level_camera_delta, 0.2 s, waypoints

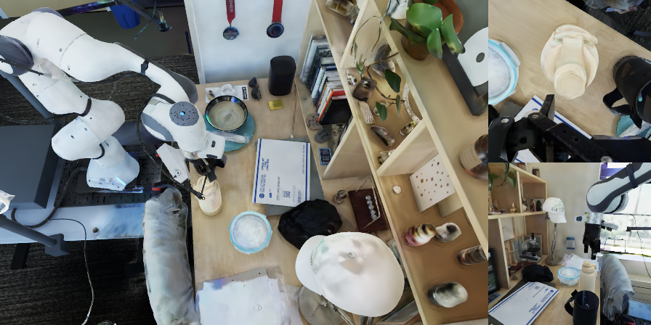R -138 966 466, 2 100 5, -57 -3 82, 90. Camera 1266, 0 89 45, 100 0 0

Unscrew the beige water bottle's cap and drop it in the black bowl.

R504506484497504502499
